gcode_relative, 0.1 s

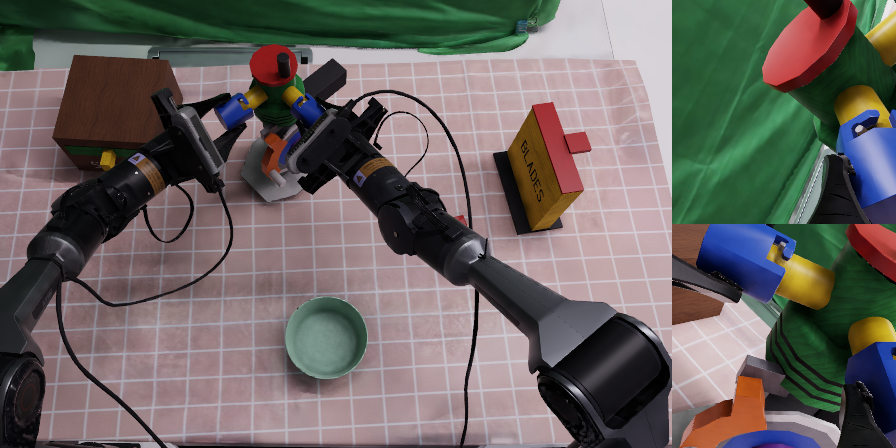R 443 23 212, 79 53 -31, 61 -66 44, 35. L 444 137 212, 74 -62 -24, -57 -41 -71, 35. Camera 10 -3 912, 37 -1 -93, 1 -100 1

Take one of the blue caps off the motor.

T1 G91 G1 X0.0 Y0.0 Z0.0 A-3.0 B-2.7 C0.0 S0.0
T2 G91 G1 X0.0 Y0.0 Z0.0 A0.0 B0.0 C0.0 S0.0
